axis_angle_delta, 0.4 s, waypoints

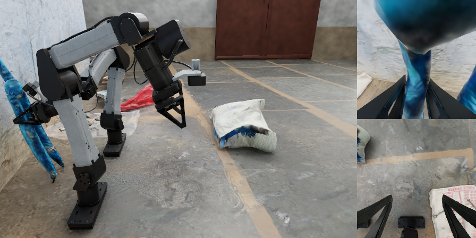R 279 -258 317, 45 0 -89, -1 -100 -1, 98. L -242 -63 241, -93 -29 -24, -28 96 -7, 37. Camera 256 -922 554, 2 94 -35, 100 -3 0

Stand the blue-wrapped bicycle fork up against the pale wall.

right position: 0.0 0.0 0.0
left position: 0.2 -0.5 -1.1; rotation: 0.30 -0.57 0.77 2.7; gripper: 7.6
